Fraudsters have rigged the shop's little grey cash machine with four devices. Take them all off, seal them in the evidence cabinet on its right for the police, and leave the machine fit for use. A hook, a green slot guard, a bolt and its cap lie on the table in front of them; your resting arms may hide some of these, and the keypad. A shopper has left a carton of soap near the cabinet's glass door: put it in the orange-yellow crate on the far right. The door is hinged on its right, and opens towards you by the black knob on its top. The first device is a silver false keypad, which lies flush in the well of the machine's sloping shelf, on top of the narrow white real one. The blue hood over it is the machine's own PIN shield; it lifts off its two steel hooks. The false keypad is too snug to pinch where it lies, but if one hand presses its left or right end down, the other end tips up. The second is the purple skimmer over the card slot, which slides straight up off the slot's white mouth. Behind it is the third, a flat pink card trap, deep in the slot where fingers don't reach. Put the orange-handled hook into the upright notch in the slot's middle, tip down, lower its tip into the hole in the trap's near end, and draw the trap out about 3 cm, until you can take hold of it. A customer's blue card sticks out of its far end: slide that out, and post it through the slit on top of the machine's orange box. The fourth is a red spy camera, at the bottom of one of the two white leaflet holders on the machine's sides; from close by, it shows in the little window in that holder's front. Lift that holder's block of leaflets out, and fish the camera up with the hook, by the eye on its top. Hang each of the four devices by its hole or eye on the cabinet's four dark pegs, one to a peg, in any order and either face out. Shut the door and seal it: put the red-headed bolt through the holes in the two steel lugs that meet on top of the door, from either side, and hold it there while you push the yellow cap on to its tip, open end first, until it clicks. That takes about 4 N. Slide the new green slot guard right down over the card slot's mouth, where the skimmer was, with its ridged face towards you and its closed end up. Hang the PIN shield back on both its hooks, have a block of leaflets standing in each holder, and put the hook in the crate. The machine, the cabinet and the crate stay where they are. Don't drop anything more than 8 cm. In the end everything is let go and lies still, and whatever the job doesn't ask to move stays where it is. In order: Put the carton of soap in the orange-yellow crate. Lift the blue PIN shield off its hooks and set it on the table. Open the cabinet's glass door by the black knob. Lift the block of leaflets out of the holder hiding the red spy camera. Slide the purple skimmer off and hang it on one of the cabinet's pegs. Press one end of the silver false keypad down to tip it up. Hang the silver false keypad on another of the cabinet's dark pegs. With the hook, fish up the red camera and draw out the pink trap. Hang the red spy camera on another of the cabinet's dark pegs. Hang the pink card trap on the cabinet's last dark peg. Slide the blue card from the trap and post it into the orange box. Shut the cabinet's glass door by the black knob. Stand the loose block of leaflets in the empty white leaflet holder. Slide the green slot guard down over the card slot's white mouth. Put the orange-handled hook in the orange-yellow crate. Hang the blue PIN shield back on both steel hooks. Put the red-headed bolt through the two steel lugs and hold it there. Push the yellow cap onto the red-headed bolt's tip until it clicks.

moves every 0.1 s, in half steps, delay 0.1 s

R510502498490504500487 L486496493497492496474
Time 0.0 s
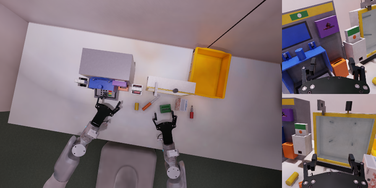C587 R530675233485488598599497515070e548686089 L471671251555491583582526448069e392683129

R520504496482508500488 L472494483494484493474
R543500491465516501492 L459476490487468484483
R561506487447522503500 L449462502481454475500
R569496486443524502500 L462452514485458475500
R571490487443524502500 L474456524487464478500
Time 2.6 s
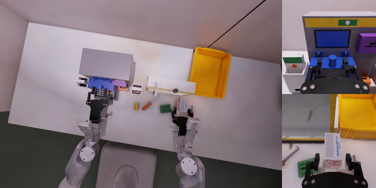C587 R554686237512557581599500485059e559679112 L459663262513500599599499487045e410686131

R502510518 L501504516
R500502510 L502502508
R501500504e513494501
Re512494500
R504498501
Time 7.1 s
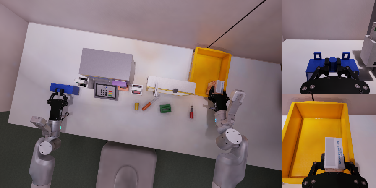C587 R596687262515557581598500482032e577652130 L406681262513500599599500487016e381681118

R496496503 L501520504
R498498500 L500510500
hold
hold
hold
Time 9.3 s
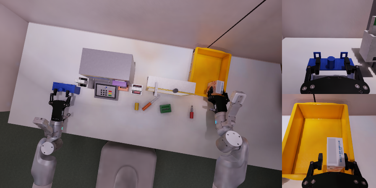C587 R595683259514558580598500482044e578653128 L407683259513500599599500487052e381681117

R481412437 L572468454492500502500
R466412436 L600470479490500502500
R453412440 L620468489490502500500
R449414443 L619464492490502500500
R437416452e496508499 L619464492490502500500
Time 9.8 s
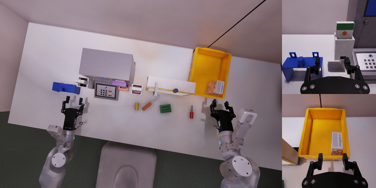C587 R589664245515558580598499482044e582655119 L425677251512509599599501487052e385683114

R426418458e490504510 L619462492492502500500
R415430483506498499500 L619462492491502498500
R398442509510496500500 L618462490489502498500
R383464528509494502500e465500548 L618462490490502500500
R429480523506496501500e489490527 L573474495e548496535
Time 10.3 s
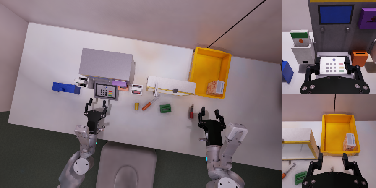C587 R567647238515555582598500482044e576659125 L457670248513522597599501487052e405687126

R477490509e500494508 L527488501e501494522
R455488518504498499500 L545488499496498501500
R454490516e486496519 L545488499e526492527
R471494506e498496509 L530488498e499492523
R461488516504500499500 L545488499496500503500
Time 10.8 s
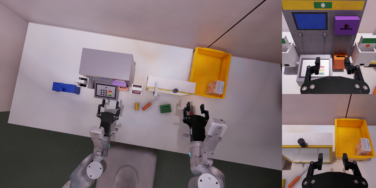C587 R555645242513553584599501485044e572658130 L470666247513525596599499486052e413686132

R458490515e488494519 L544490497e528490527
R471494506e500494508 L528488498e503490524
R504496501e506496499 L496500503e481492518
Re502498500 Le481492518
R458492515504498499500 L544488497495500503500
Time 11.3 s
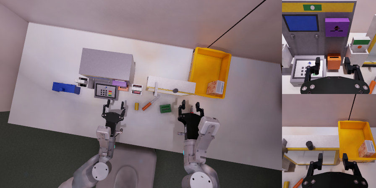C587 R550643244513552585599500484044e571656133 L476665247513527595599500486052e414683138

R458490515e488492519 L544488497e533486530
R471496506e496494509 L530488496e501486526
R502496502e502496502 L496500503e480488521
Re500498500 Le480488521
R476494511 L543492501496498501500
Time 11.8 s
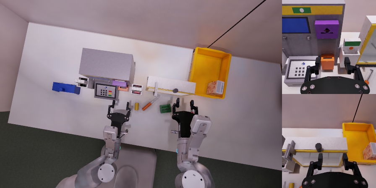C587 R545642246512550586599500485044e569655135 L481663246513529595599500486052e416681143

R475496509e494492511 L543492501e530482528
R480496504e503494504 L528490496e501484526
Re505498497 Le478486523
Re504502497 Le478486521
Re502502498 Le478486521
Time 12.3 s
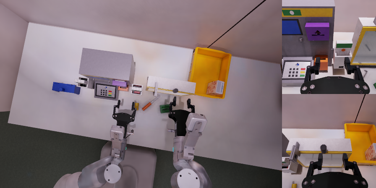C587 R541642247513550586599500485044e568654137 L487662246513530594599500487052e419677148

R473496510504498499500 L541494500494500501500
R473496510e494494509 L543494499494500501500e530478526
R471498508 L546496513
R491496504e503490505 L516504517e503478526
R494498501e504494501 L507500505e491480524
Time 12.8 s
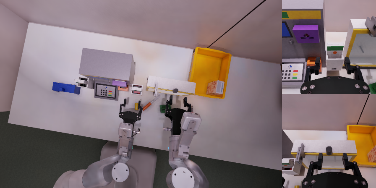C587 R538641249512549586599500486044e567654139 L494662248513533594599500486052e422674153

R493498504 L514504520496500501500
R493498504 L512508530
R492498502 L507508525
Re516486499 L499506515
Re516486497 L497502505
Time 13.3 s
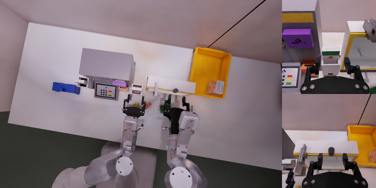C587 R536641249512549586599500486044e567653139 L497663252513534593599500486052e424670156

R504498501
hold
hold
hold
L496502501
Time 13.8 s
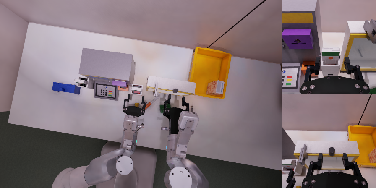C587 R536641249512549586599500486044e568651139 L497663253513534593599500486052e424670157

hold
hold
hold
hold
R500510502500500502493 L502502508
R501522506500500502493 L501506516
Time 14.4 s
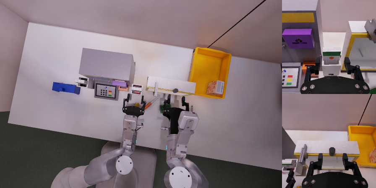C587 R536641250512549587599501486044e569651139 L497663253513534593599500486052e423669157

R503530516500500500495 L503510526
R504528520 L504510528
R503520514e508490500 L504506520
R502514512e507488503 L503504516
R505508515 L505504513
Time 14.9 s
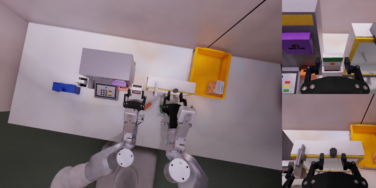C587 R536646253511548587599501486039e570651138 L498665258513534593599500486052e424667159

R503508516 L503504514e497484515
R500506512 L502506512e495484515
R498504509 L497502513
R498504511 L500504510
R499506513 L502504510
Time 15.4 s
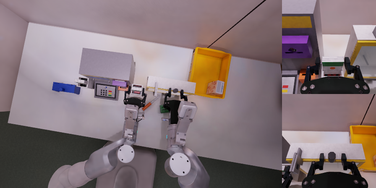C587 R538648256512548587599501486039e570650139 L498666261513534593599500486052e424665162

R498504509 L504504507
R496502503 L503502504
R496500501 Le497492507
Le495492507
hold
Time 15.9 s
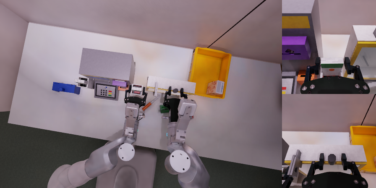C587 R538649258512548587599501486039e569649140 L498666262513534593599500486052e424664162

hold
hold
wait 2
R500500500500500500469 L500500500500500500481
R500500500500500500469 L500500500500500500481
R500500500500500500480 L500500500500500500487
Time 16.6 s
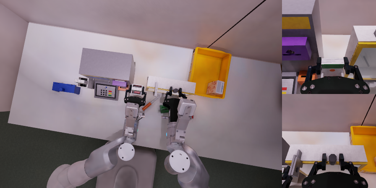C587 R537649258511548587599501486022e569649140 L498666263513534593599500486045e423663163

R500500500500500500492 L500500500500500500490
R500500500500500500492 L500500500500500500490
R500500500500500500492 L500500500500500500491
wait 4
L500488500
L500478500
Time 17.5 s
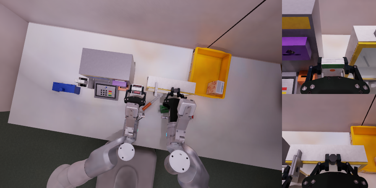C587 R537649258511548587599501486016e569649140 L498666263513535593599500486044e423663163

L502462500
L502454500
L502448500
L502450500
L497466464
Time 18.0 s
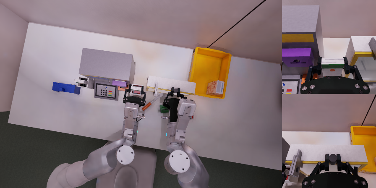C587 R537649258511548587599501486016e569649140 L498658262512535593599501487044e424662164

L492482430e482526483
L479506410e469544468
L466514405
L435530442
L410538482
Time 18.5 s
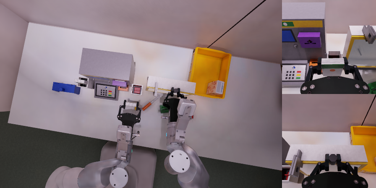C587 R537649258511548587599501486016e569649140 L492656245513534593599500486044e417668158

L389540505e416536450
L389538507e421532443
R500500488500498500490 L391544504
R499500478500494500490 L389540507
R502500461500488500490 L389538509
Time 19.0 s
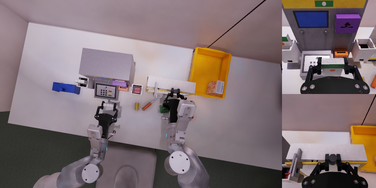C587 R537649256511548587599501487016e571650138 L466666245514534593599500486044e395674147

R505500448500486500490 L389538509
R515500446500484500490 L389536507
R522500446500484500490 L389536507
R531500451500486500490 L393544506e431476443
R535500454500486500490 L397554505e442474445
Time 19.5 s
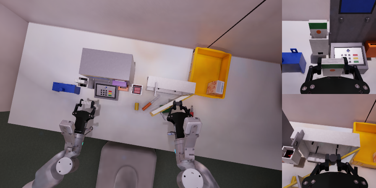C587 R540649244499548588600501501016e581649127 L439675248514534593599499486044e373669135

R543500460500486500490e554466434 L431572502
R548500466500484500490e552460434 L462578502
R554500474500486498490 L489568498
R559502480500488498490 L497552496
R561502489500488498490 L504530497
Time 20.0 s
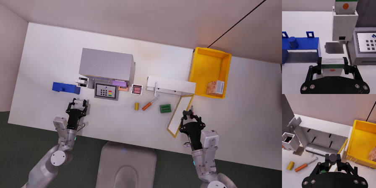C587 R549649236485548586599501516016e592642112 L427690249512534593599500487044e366667127

R564502495500488498490 L504520497
R555502501500494498490 L502510500
R544502503500498500490 L502506500
R519500502
R508502500
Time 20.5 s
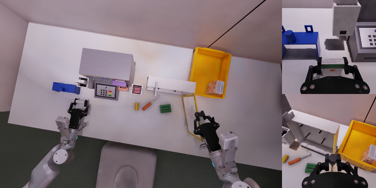C587 R560649235478548585597501524016e596637105 L427694248513534593599500487044e367668127

hold
hold
R500500498500498500520 L502502498500500500518
R500500498500498500520 L502502498500500500518
R504500499500500498516 L502500500500500500514
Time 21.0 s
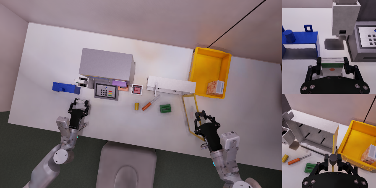C587 R561649235478548585597501525025e597636105 L427694248513534593599500486052e367668127

R502500502500500498505
hold
hold
hold
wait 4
R502488489500500500534
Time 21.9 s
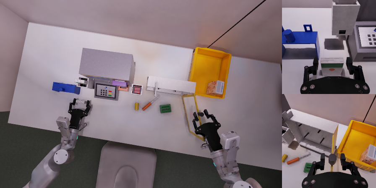C587 R561649235478548585597500525035e597636104 L427694248513534593599500486060e367668127

R504478481500500500534
R500454469502508500523
R490440461502512500507
R445454483506522499500
R412478510508534498500
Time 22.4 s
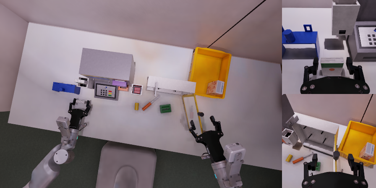C587 R559640229484548587598500518068e596635104 L427694248513534593599500486060e367668127

R371492519509532502500
R363492520511532502500e413570630
R359500519515526501500e406560618
R361508519517516503500
R375520520518506500500
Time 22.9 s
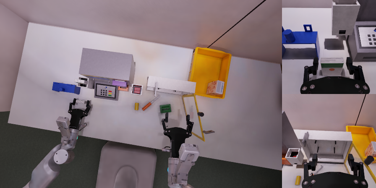C587 R537639234510540591599499489068e582649126 L427694248513534593599500486060e367668127

R382530520520502498500
R387540517522500497500
R387546517522496497500e421556514
R391548518522496497500e416558507
R389552517520498498500
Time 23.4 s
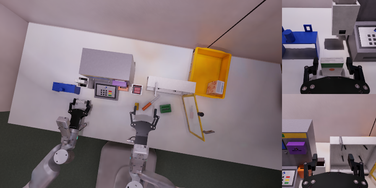C587 R505644240514515598599500485068e560660137 L427694248513534593599500486060e367668127

R395548524520498498500
R400542531520498498500e412528508
R433534541510500498500e424520506
R456534546
R484512540
